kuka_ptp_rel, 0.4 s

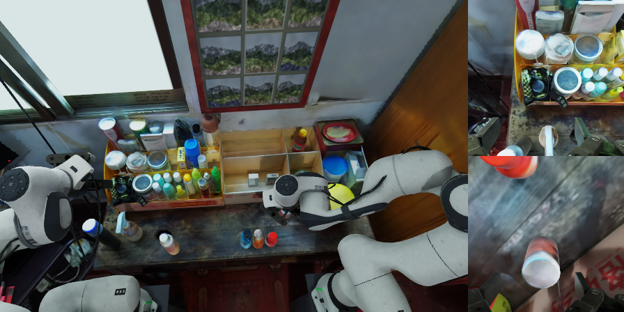R joints -76 41 97 -159 -77 124 -51, 334 -248 95, 18 -16 -97, 71 71 1, 88. L joints 5 -64 5 -163 1 124 7, 344 442 387, 45 -1 -89, 1 -100 1, 88. Camera -93 -8 1179, 55 -2 -83, -7 -100 -2

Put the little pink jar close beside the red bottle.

R: PTP_REL {A1 5.92, A2 -0.48, A3 -8.63, A4 1.29, A5 -5.27, A6 2.25, A7 2.72}
